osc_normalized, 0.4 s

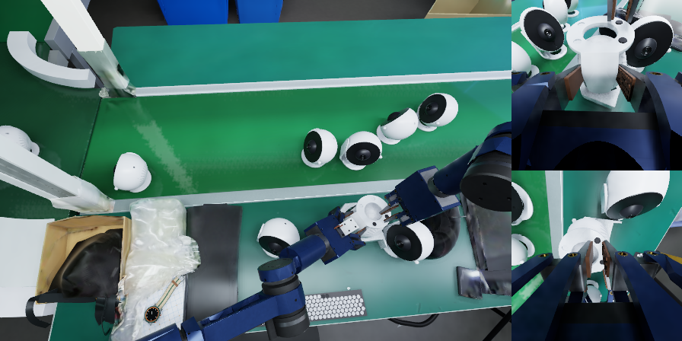R 508 -336 166, -4 3 -100, -96 -27 3, 13. L 500 -268 119, 35 -70 -63, -89 -46 1, 44. Camera 367 1 780, 40 -2 -92, -3 -100 1

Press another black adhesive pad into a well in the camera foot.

[-0.027, 0.010, 0.002, 0.004, 0.000, -0.002, 0.62, 0.000, 0.000, 0.000, 0.000, 0.000, 0.000, -0.02]
